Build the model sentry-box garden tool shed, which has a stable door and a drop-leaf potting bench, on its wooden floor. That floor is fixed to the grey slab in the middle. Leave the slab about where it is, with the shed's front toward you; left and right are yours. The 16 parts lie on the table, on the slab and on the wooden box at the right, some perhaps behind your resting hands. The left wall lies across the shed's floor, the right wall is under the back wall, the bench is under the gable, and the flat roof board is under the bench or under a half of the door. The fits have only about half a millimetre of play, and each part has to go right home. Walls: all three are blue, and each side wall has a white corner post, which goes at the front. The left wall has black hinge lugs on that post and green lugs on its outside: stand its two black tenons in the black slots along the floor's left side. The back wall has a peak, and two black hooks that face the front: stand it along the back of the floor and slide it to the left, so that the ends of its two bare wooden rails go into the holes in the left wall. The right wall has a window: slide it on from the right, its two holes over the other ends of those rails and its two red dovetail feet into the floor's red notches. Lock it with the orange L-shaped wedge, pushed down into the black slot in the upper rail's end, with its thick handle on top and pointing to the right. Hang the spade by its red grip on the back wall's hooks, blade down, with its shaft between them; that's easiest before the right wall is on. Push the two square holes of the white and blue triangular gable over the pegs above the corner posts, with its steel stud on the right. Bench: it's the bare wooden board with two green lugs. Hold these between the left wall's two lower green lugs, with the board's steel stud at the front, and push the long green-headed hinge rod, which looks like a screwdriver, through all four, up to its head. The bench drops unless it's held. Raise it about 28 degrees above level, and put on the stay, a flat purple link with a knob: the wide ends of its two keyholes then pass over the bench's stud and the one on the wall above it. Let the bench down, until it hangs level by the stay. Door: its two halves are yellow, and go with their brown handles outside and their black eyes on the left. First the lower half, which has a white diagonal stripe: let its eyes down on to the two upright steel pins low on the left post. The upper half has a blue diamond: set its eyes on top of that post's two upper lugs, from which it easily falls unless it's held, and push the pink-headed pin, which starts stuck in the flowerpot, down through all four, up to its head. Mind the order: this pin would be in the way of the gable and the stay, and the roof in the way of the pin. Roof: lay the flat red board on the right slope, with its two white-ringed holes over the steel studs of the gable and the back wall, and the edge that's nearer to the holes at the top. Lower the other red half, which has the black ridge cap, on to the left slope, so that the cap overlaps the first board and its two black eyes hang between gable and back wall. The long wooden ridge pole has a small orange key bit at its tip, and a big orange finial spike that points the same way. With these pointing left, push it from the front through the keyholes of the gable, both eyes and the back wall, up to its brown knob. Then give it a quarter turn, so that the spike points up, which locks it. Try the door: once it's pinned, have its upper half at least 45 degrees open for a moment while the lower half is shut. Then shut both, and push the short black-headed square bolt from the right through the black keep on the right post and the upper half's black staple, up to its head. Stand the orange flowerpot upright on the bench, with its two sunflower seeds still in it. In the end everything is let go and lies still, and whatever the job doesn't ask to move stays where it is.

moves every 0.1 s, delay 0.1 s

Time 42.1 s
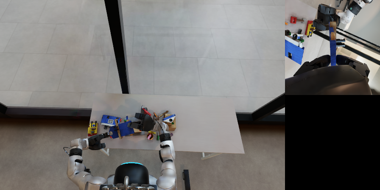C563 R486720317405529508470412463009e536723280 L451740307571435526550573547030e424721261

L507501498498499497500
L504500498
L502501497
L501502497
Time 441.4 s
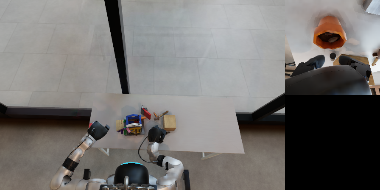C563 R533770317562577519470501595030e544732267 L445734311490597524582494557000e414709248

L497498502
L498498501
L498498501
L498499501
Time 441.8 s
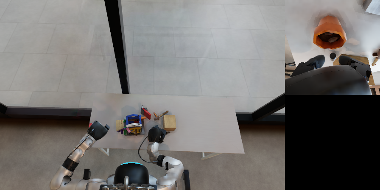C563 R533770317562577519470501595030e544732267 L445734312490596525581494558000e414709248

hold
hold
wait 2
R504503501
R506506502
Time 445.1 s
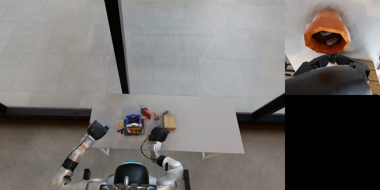C563 R537774318562577516471503596014e544733266 L445734312489596525581494558000e414709248

R494477501
R495482501
R497490500
R500496500
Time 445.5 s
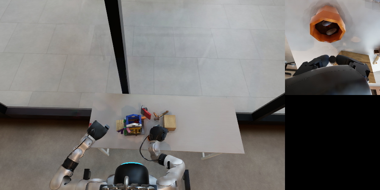C563 R535769318562577516471503596014e546731268 L445734312489596525581494558000e414709248

R501497502
R502497502
R502497502
R501497502
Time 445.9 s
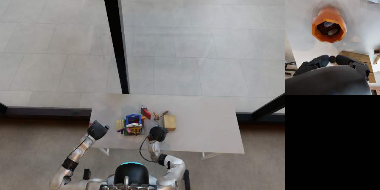C563 R535769318562577516471503596014e547730268 L445734312489596525581494558000e414709248

R500498502
R500498501
hold
hold
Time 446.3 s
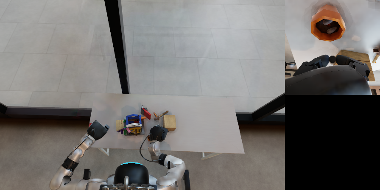C563 R535768318562577518470502595014e547730268 L445734312489596525581494558000e414709248

hold
hold
R500493492500495500490
R500486483500488500490
R498483478500481500490
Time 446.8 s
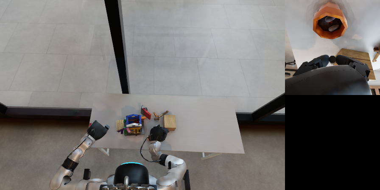C563 R536766317562576520468502595014e549729267 L445734312489596525581494558000e414709248

R493485476499478502490
R492488477499477502490
R492489478499476502490
R492492480498476501490
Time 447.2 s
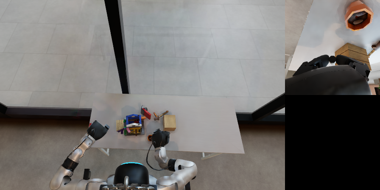C563 R537760310555576535446500584014e560722264 L445734312489596525581494558000e414709248

R494494482498477501490
R494497483497477501490
R495498484497477501490
R496501485496477501490
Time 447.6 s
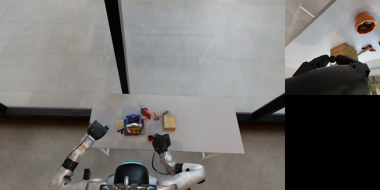C563 R536756306543575550425500566014e567715260 L445734312489596525581494558000e414709248

R496501488497478501490
R496503490497478501490
R497505491497478501490
R498507493497478501490
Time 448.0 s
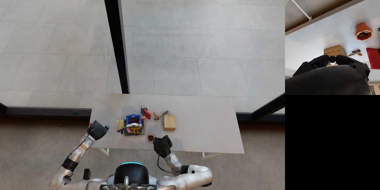C563 R534755303528575559410499543014e570707257 L445734312489596525581494558000e414709248

R500509494497478500490
R501511497497479499490
R502512498497479499490
R503515501497479499490
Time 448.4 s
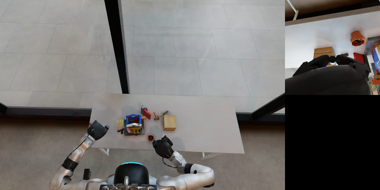C563 R533756302510575565401499517014e571704257 L445734312489596525581494558000e414709248

R504516502497479500490
R504519505497480500490
R504520507497480500490
R504521511498480500490
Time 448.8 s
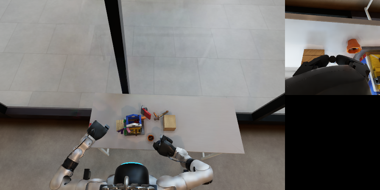C563 R533760304492576565401499489014e570705261 L445734312489596525581494558000e414709248

R505521512498482499490
R506515509498489499490
R508512509498493499490
R507511508499494500490
